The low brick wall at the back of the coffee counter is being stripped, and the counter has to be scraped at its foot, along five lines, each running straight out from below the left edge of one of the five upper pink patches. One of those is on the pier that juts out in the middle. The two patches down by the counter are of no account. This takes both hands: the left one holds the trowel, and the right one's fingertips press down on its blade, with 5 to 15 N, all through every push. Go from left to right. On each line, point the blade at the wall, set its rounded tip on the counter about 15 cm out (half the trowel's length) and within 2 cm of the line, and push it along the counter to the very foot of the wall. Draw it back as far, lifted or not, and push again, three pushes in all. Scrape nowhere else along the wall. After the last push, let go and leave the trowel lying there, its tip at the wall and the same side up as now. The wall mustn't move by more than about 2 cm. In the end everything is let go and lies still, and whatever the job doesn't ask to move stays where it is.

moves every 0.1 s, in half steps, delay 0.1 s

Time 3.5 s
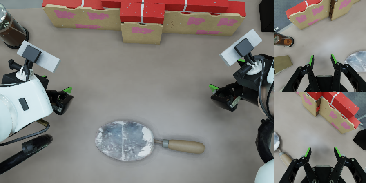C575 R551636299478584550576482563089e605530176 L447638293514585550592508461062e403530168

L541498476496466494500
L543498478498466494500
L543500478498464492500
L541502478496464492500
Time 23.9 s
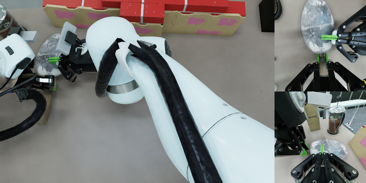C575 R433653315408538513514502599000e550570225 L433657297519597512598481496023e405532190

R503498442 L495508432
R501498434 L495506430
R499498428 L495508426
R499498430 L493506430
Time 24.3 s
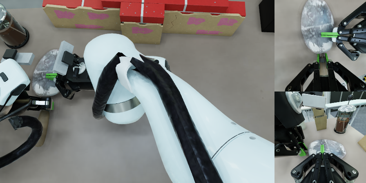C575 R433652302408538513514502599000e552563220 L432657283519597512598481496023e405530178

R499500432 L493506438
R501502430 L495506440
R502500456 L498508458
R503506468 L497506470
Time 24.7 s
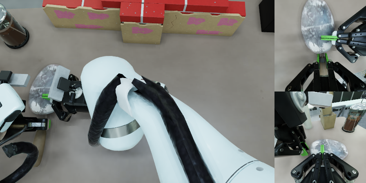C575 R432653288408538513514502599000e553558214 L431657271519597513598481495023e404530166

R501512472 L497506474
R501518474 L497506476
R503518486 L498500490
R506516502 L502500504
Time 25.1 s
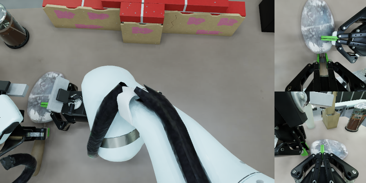C575 R431653284408537513515502599000e553557213 L431658266519597512598481496023e403530162

R508516506 L502502508
R507518512 L501502516
R505518518 L501502522
R505516522 L501502528
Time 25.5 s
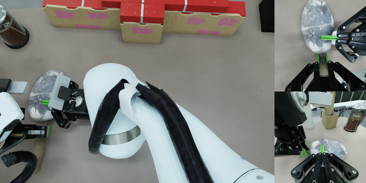C575 R431653286408537513515501599000e553557214 L431658268519597512598481496023e403530164

R505516522 L501500528
R507516520 L501500528
R505516520 L501502528
R505516522 L501502528
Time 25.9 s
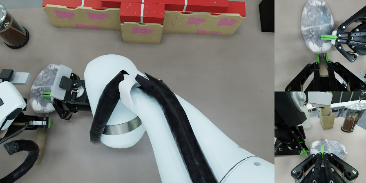C575 R432653292408537514515501599000e553559216 L432658273520597512598481495023e404530169

R505516522 L499502528
R505516520 L499500528
R505516520 L501502528
R505516520 L501502528
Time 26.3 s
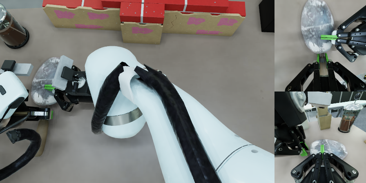C575 R432653297408537514515501599000e552561218 L432658279520597512598481495023e404530175

R505516520 L499502528
R505516520 L499500528
R505516520 L499500528
R505516520 L501500528
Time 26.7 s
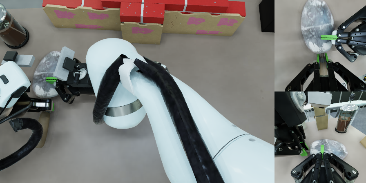C575 R433653303408537514515501599000e552564220 L432658284520597512598481495023e405530180

R505516520 L501502528
R505516520 L501502528
R505516520 L499502528
R505516520 L499500526
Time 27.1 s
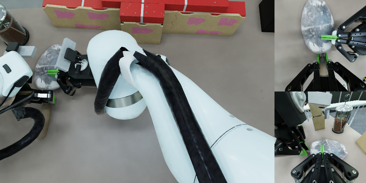C575 R433654308408537514515501599000e551566223 L433658290520597512598481495023e405531185

R505516520 L499500526
R505516520 L501502526
R505516520 L501502528
R505516520 L501502528
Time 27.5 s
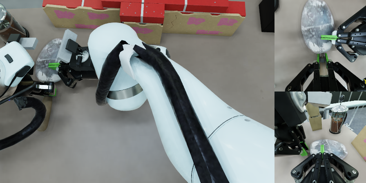C575 R433653313408537514515501599000e551569225 L433658295520597513598481495023e405532189

R503516520 L499500526
R503516518 L499502524
R503516516 L501502522
R505516512 L501502518
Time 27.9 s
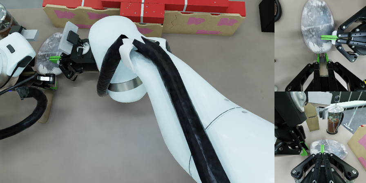C575 R434653318408537514515501599000e551571227 L433658300520597513598481495023e405533194

R506516508 L501500514
R504516506 L499500514
R504516506 L499502514
R504518502 L499502512
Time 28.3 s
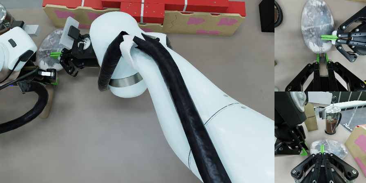C575 R434653321408537514515501599000e551573228 L434658303519597512598481495023e405534196

R504518496 L500502510
R502516494 L500502506
R502516494 L500502506
R502518494 L500502506
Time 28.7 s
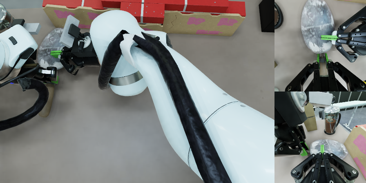C575 R434653322408537514515501599000e551573228 L434658304519597512598481495023e405534196

R502518494 L500502506
R502516494 L500502506
R502516494 L500502506
R502516494 L500502506
R502516494 L500502506
R503506482 L499502486
R502494468 L496500466
R500494448 L495502438
R501494440 L495502426
R503496446 L495508428
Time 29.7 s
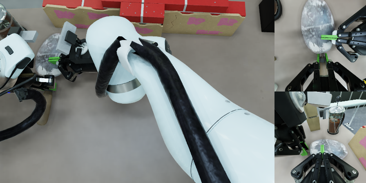C575 R433653315408538513514502599000e551569226 L433657297519597512598481496023e405532190

R501496442 L495508432
R499496434 L495508430
R499500428 L495506426
R501500430 L493506430
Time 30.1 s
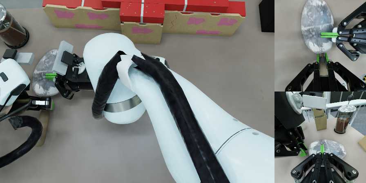C575 R432652302408538513514502599000e553563221 L432657283519597512598481496023e404530178

R501500432 L493506436
R501502430 L495508438
R502500456 L498506460
R501504470 L497506472
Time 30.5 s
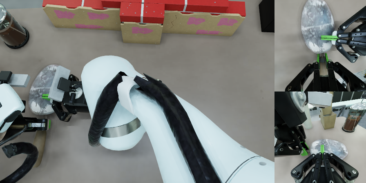C575 R432653288408538513514502599000e554558216 L431657270520597512598481495023e403530166

R501512472 L497506474
R501518472 L497508476
R503516486 L498500490
R506516502 L502500506
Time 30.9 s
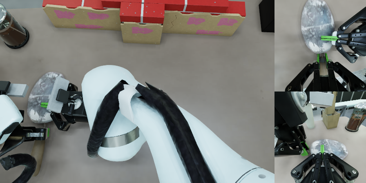C575 R431653284408537513515502599000e554557214 L431658266519597512598481495023e403530162

R506516506 L502500510
R505516512 L501502516
R505516518 L501502522
R507516522 L501502528
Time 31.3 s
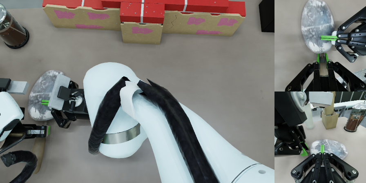C575 R431653286408537514515501599000e554557215 L431658268520597512598481496023e403530164

R507516522 L501502528
R505516522 L501502526
R505516522 L499502526
R505516522 L499500528
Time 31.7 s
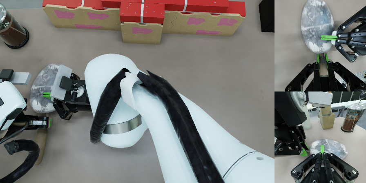C575 R432653292408537514515501599000e554559217 L432658274520597512598481496023e404530169

R505516522 L501500528
R505516520 L501502528
R505516520 L501502528
R505516520 L501502528
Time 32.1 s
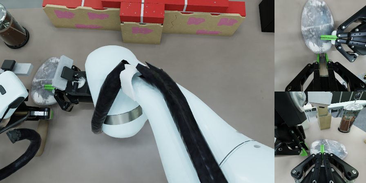C575 R432653297408537514515501599000e553561219 L432658279520597512598481495023e404530175

R505516520 L499500528
R505516520 L499500526
R505516520 L499500526
R505516520 L501502528
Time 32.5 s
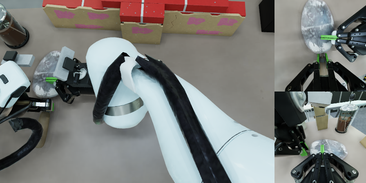C575 R433653302408537514515501599000e553564221 L432658284520597512598481495023e404530180

R505516522 L501502528
R505516520 L501502528
R505516520 L499500526
R505516520 L499500526
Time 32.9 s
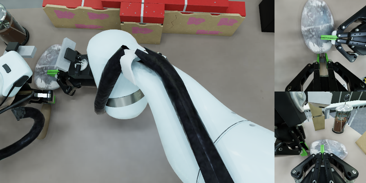C575 R433653308408537514515501599000e552566224 L433658290520597512598481495023e405531185

R505516520 L499502528
R505516520 L501502528
R505516520 L501502526
R505516520 L501502526
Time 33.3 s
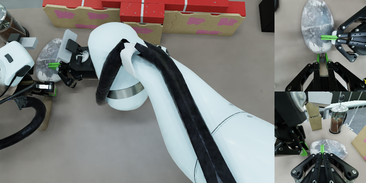C575 R433653313408537514515501599000e552569226 L433658295520597512598481495023e405532190

R505516520 L501502526
R505516520 L501502526
R503516516 L499500522
R504516510 L499500516
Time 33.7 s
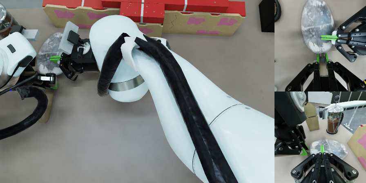C575 R434654319408537514515501599000e552571228 L433658301520597512598481495023e405533194

R504516508 L499502514
R504516508 L499502514
R504516508 L499502516
R504516502 L499502512
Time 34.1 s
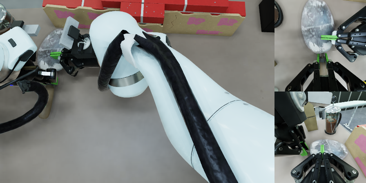C575 R434653322408537514515501599000e551573229 L434658304520597512598481495023e405534196

R504516496 L500502508
R504516492 L500502506
R504516492 L500502506
R504516492 L500502506
R504516492 L500502506
R504516492 L500502506
R504516492 L500502506
R504516492 L500502506
R504516492 L500502506
R505506484 L498498494
R507494476 L499492482
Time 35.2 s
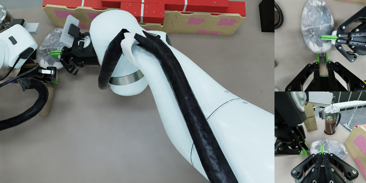C575 R434653322408537514515501599000e552573229 L434658304519597512598481495023e405534196

R508480454 L496486454
R509470442 L495484432
R510472448 L495490434
R509480446 L495496434
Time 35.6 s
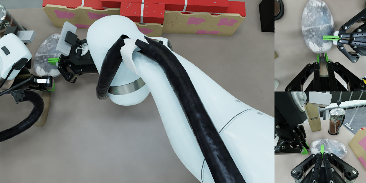C575 R435649314408538513515502599000e553566225 L433654295519597513598481496023e405531187

R507488438 L495500432
R507490428 L496498422
R513488431 L502498422
R521492433 L509500426
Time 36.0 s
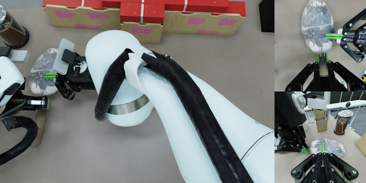C575 R435646301408538513515502599000e557558219 L432652282519597513598481495023e404530173

R523496433 L513502431
R541494446 L533502443
R558494457 L550502454
R566496465 L558504465
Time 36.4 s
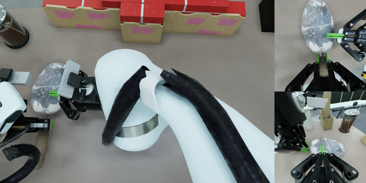C575 R441645289409539513515502599000e562550213 L438651270520597513598481495023e403530161

R563500473 L557510477
R559506483 L557514485
R555508489 L558516491
R539504490 L538514496
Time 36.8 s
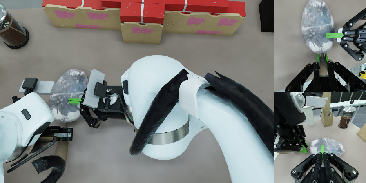C575 R454646284409539513515502599000e568544210 L451651265520597513598481495023e404531160

R512514491 L516518499
R498524492 L504526496
R494530494 L502528496
R494522496 L502524496
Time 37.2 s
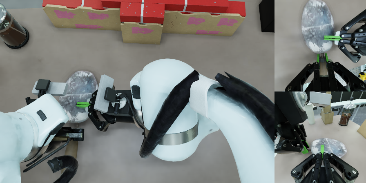C575 R457650282409538513515502599000e569544210 L455654265519597512598481495023e405530164

R496514498 L502516498
R496514496 L502514496
R498516498 L500512498
R498516498 L500510500
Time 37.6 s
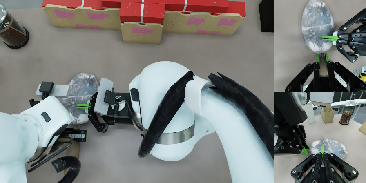C575 R456653282408538513515502599000e568545211 L455656265519597512598481496023e406530166

R500520498 L500508500
R502520496 L500508498
R502520494 L500506498
R504518494 L500504498
